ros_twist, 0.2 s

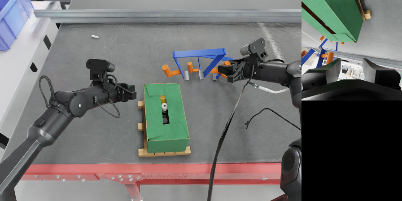R 456 -316 254, 70 52 -49, -55 83 11, 22. L 403 35 246, 61 -54 -58, 47 84 -28, 43. Camera 0 -9 746, 57 -5 -82, -10 -99 -1

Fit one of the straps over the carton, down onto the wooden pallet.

right_twist: {linear: {x: -0.074, y: 0.216, z: -0.034}, angular: {x: 0.11, y: 0.25, z: 0.21}}
right_gripper: {position: 0.000}
left_twist: {linear: {x: 0.000, y: 0.000, z: 0.000}, angular: {x: 0.00, y: 0.00, z: 0.00}}
left_gripper: {position: 0.046}
